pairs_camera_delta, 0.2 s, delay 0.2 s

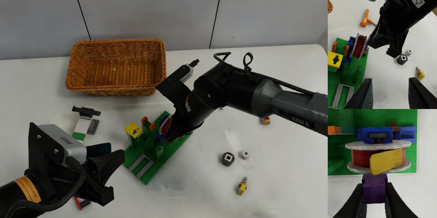R 39 41 636, -23 37 90, 65 -63 42, 15. L -91 78 444, 64 -28 72, 77 23 -60, 30. Camera 684, 0 -52 -85

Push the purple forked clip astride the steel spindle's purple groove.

R: position x=+0 y=-3 z=+3 rotation rx=+0.9 ry=+0.1 rz=-0.4 grip=-15 | L: grip=-1
